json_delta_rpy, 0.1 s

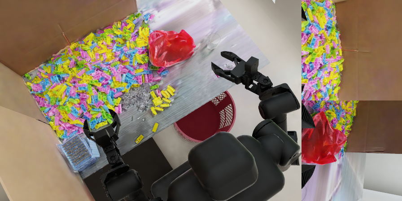R 395 -328 232, 92 22 -33, 24 -97 0, 62. L 471 227 232, 94 -14 -30, -14 -99 2, 94. Camera 147 167 1326, 22 -14 -97, -54 -84 -1

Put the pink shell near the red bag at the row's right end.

{"right": {"position": {"x": 7.9, "y": 5.2, "z": -9.3}, "rotation": {"roll": -0.3, "pitch": 1.6, "yaw": -0.4}, "grip": 0.60}}
